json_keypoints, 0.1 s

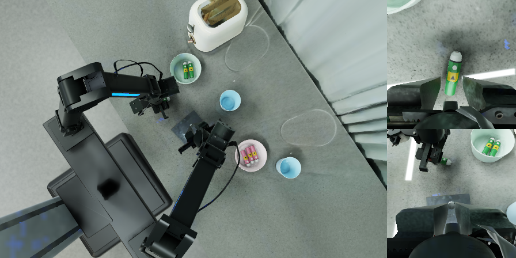R 341 4 141, -1 57 -82, 100 0 -1, 10. L 297 173 16, -1 0 -100, -19 -98 0, 34. Camera 304 -56 1131, 4 5 -100, 82 -58 0
{"right": {"points": [341.9, -64.4, 239.5, 326.1, 3.6, 140.7, 356.0, 3.6, 140.4]}, "left": {"points": [298.4, 172.5, 136.4, 292.3, 146.4, 16.4, 302.5, 199.1, 16.4]}}

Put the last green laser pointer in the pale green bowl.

{"right": {"points": [341.6, -64.3, 239.5, 330.9, 3.7, 140.7, 350.9, 3.7, 140.5]}, "left": {"points": [298.1, 172.5, 136.1, 291.9, 145.8, 16.1, 302.4, 199.6, 16.1]}}
